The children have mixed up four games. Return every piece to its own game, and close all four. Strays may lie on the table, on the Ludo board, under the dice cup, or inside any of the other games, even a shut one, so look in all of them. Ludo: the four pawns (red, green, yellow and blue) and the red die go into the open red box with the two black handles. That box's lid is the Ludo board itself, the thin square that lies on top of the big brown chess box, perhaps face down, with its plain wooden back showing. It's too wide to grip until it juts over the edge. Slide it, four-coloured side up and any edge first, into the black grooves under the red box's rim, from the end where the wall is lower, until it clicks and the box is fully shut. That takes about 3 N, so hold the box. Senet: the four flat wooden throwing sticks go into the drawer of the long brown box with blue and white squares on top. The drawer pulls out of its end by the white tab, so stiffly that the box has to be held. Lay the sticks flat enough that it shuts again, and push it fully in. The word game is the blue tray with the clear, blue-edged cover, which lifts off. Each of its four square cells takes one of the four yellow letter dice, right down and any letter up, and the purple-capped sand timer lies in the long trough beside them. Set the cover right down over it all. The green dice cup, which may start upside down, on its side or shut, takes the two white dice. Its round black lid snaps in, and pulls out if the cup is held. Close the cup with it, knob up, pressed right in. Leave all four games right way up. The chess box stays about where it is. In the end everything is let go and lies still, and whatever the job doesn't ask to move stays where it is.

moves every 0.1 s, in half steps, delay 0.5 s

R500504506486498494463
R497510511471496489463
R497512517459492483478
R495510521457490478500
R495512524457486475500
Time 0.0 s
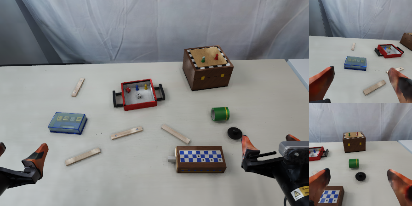C547 R563608316498527596600505501099 L420607311508525596600493493100

R495516527457484472500
R495518527458482471500
R496518528461480471500
R496518531463478469500
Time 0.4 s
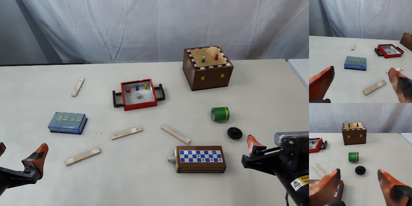C547 R563610318497542591600502502063 L420607311508525596600493493100

R495520532463476469500
R495520532464474471500
R495522532464472471500
R495522535465470469500
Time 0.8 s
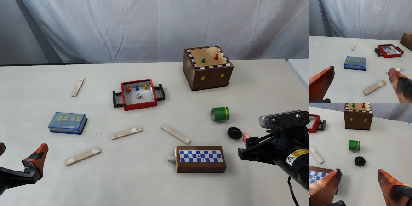C547 R562612321497563577599490512063 L420607311508525596600493493100

R493522537467468471500
R495522535467466471500
R495524535468466472500
R495526538470464471500
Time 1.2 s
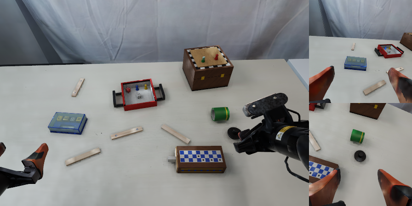C547 R562615326499578562594480527063 L420607311508525596600493493100

R495526538470464471500
R496524540471462472500
R496524540471462472500
R496526540471462472500
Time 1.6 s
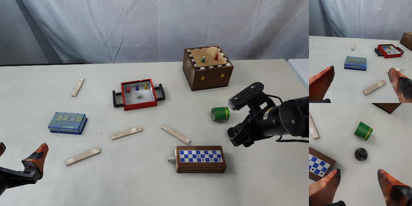C547 R561618331502589546584473547063 L420607311508525596600493493100

R495528541471462472500
R496528542472460474500
R496528542471460475500
R496528542471458475500
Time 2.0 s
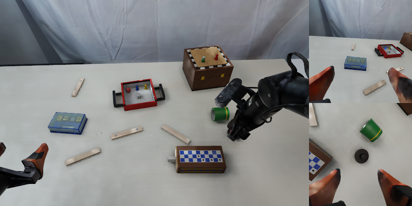C547 R560622337508595531569472567063 L420607311508525596600493493100

R496528542471458475500
R496530542471458475500
R497530544474458475500
R497528541475462477500
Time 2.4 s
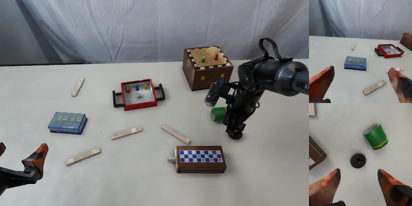C547 R559626345515597519550476583063 L420607311508525596600493493100

R499524537478466480500
R501520530481472482500
R501514518486480488500
R502512514488484490500
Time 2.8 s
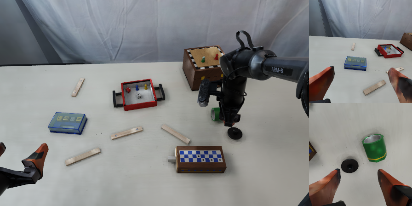C547 R557630353523597509527484595063 L420607311508525596600493493100

R501510513489486491500
R502510514490486490500
R501510513490486490500
R502512514490486490500
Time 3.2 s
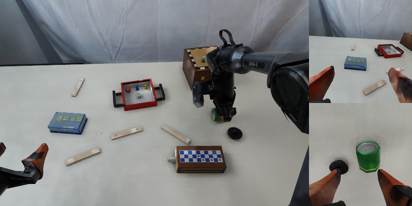C547 R557634360531595504509493599063 L420607311508525596600493493100

R501512513489486491500
R503508509490490493500
R504506502493494493500
R504504499496496496500
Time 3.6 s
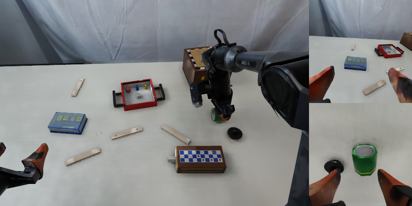C547 R556635362533594502502497600063 L420607311508525596600493493100

R504504499496496496500
R504504499496498496500
R504504499
R504502499
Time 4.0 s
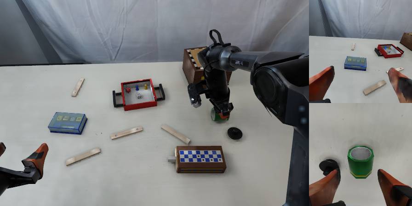C547 R556636364536593501496500600063 L420607311508525596600493493100

hold
hold
hold
hold
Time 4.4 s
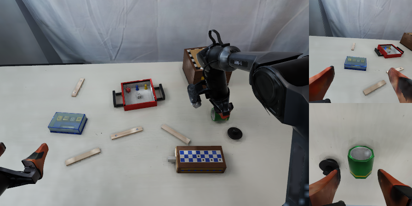C547 R556636364537593500495501600063 L420607311508525596600493493100

R501514501500498500500
R503524503
R503530503501496501500
R500524503
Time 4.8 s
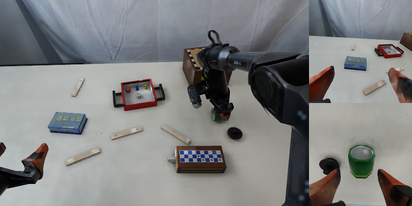C547 R557637364538593500495502600063 L420607311508525596600493493100

R499524501
R500522500
R501524499
R501526499501498501500
R501526501
R501522501
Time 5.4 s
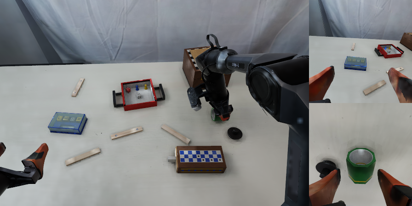C547 R557640365538593500493503600063 L420607311508525596600493493100

R501516499
R501512499
R501508499
R501508499
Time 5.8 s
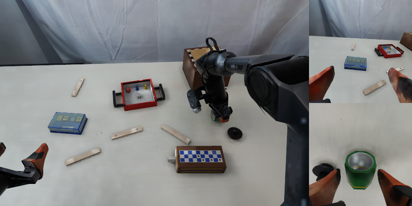C547 R557642365538593501492503600063 L420607311508525596600493493100

R501508499
R501508499
R501506499
hold
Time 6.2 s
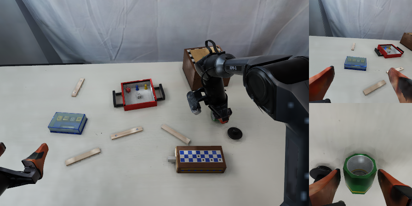C547 R557644365538593501491503600063 L420607311508525596600493493100

hold
hold
hold
hold
hold
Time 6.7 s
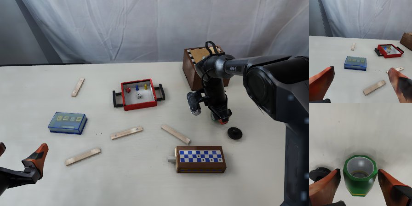C547 R557645365537593501491502600063 L420607311508525596600493493100

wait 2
R500500500500498500460
R500500500500498500460
R500498500500500500460
R500498500500500500460
R500498500500500500460
R500498500500500500460
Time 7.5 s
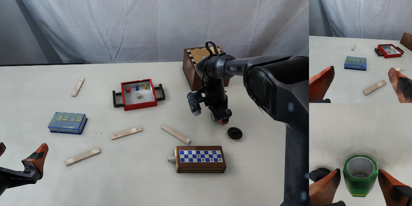C547 R557645365537593501492502600055 L420607311508525596600493493100

hold
hold
hold
hold
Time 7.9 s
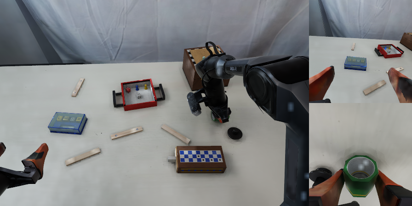C547 R557645365537593501491502600047 L420607311508525596600493493100

R490472501508498500490 L500504506485498495490
R480444502516498502490 L501508513471496492490
R460446505529496508490 L499510520459492486495
R446460507539494512490 L501508524457490483500
R436480508545494518490 L501510527457486480500
R433488511546494522490 L501512530455484479500
R432490512544496530490 L501514533457482478500
R430488514543496534490 L501516533457480478500
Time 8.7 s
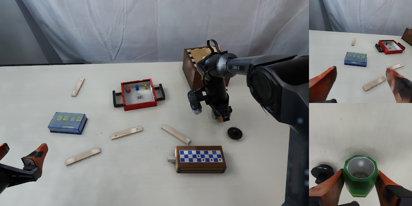C547 R556641365537593505492498600047 L420608312508535593599491495091

R429486512539496538490 L502516534460476478500
R430486511536498541490 L502518537460474478500
R429486509530498543490 L500518538461470479500
R428484508527498546490 L502520540462472483500
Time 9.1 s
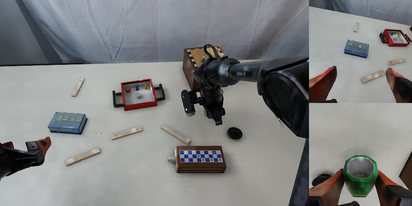C547 R548639365529592527490475596047 L420611316506557582598483505091

R428484508523498550490 L502520540464468485500
R426482506520498550490 L500522541464468485500
R426482506516498551490 L502522542466464485500
R431482505511500553490 L502524542468462486500
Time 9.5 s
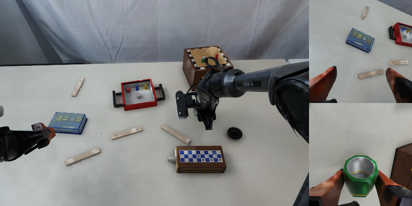C547 R539639366511589545497455589047 L420613321504575566594474524091

R435480507508500553490 L500524544469460488500
R438482507504500554490 L502522545471460492500
R438488504499498554490 L502524545472458494500
R441492501496498554490 L502524545473456495500
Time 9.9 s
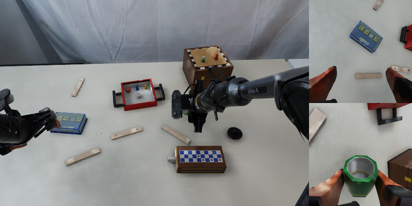C547 R529639366490583554509447584047 L421617327501587549585474545091

R442492500491498552490 L502524545477454497500
R443492498490496551490 L502524545479454498500
R443492498487496551490 L500526547480452499500
R443488501487494551490 L500526547480452502500
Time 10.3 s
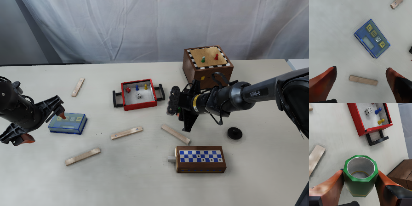C547 R519637367468575558524447581047 L421621335497595532571479567091

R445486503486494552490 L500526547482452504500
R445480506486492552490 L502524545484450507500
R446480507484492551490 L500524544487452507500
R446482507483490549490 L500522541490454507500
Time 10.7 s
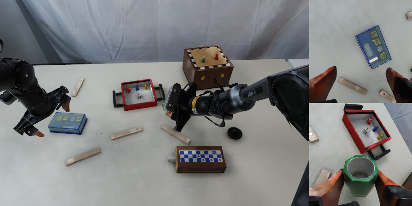C547 R510637367448566554537460584047 L421625343492598519550487585091

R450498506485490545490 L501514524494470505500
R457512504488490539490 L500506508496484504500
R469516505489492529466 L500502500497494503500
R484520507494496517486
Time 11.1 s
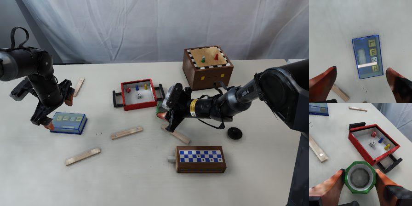C547 R502638366431555547542479588047 L422629353487599508525496597091

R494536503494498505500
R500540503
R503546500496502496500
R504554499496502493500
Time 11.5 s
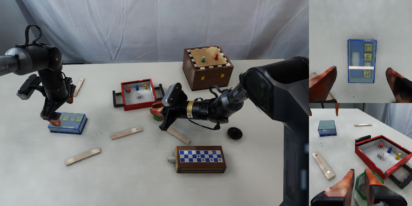C547 R494638366417540539541496591007 L422631357484599503510499600091

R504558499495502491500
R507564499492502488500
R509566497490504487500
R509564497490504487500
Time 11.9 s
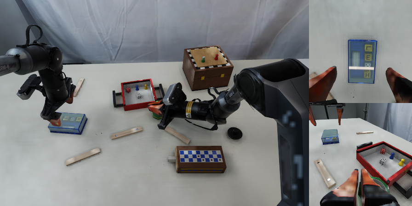C547 R492637367413533536539500592000 L422632357483599502509499600091

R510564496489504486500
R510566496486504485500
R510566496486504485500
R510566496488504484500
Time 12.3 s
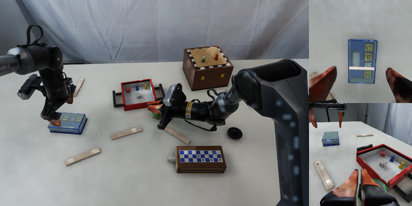C547 R491637367412529537538498593000 L422632357483599502509500600091

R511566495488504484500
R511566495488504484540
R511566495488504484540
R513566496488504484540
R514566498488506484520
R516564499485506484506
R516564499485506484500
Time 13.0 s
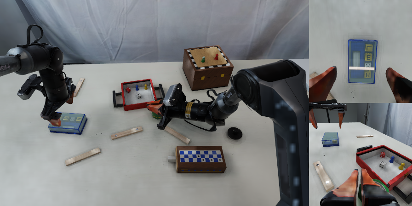C547 R491637367411528536537498593006 L422632357483599502509500600091

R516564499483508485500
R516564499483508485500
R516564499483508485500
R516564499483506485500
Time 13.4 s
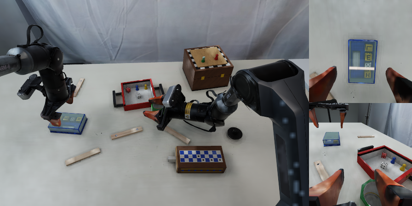C547 R490637367411528536536496593051 L422632357483599502509500600091

R516564499483506485500
R516564499483508485500
R516564499483508485500
R514564498483506485500
R514564498483506485500
R516564499483508485500
R516534499483508485500 L500514500497500491500
R514508498483506485500 L499526501499500484500
R514506498483506485500 L499524501499500484500
R511490495488504490500 L497532503499500482500
R507472496493504496500 L497536503499500482500
R504462499 L496536501499500482500
R501458501 L497532500499498484500
R500468503 L497524500500500489500
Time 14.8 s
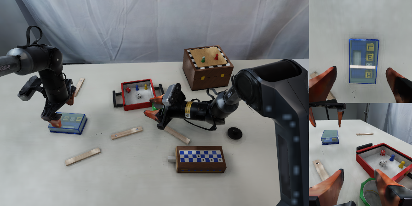C547 R491637367413533536538498592051 L422633357486599500509501600091

R501482501 L497522500502500493500
R501490501 L497522500
R500492503 L497524500
R500492503 L497524500
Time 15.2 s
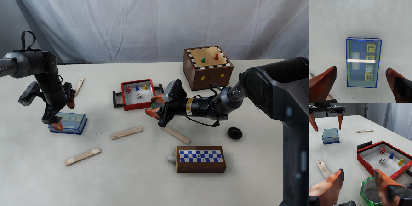C547 R493634366414537536539501592051 L422638357495600499509501600091

R500492503 L497522500
R500494503 L497522500
R499496501 L497516500
L496512498
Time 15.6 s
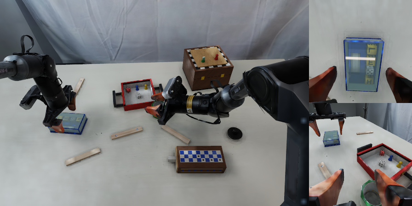C547 R493632366415538536539502592051 L422641357498600499509501600091

L497506497
L497506497
L497506497
L496504498
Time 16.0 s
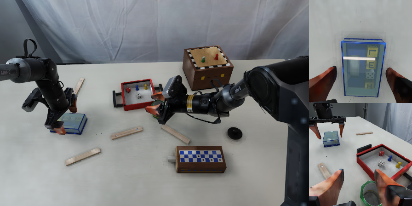C547 R493631366415538536540501592051 L422644357498600499509501600091

hold
hold
hold
hold
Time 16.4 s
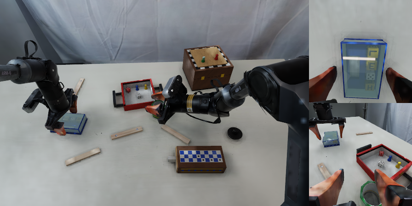C547 R493631366415538536540501592051 L422645357498600499509501600091

hold
L500500500499500499460
L500500500499500499460
L500500500499500499460
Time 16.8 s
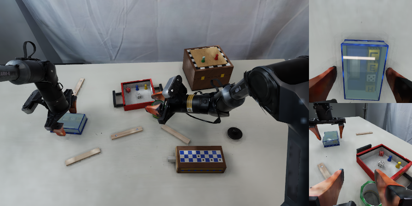C547 R493631366415538536540501592051 L421645357499600499508501600091

L501500501500500500460
L501500501500500500460
L501500501500500500460
hold
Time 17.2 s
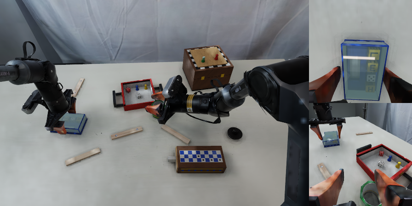C547 R493631366415538536540501592051 L421645357500600499508501600072

hold
hold
hold
R497502508502506490481 L500470500
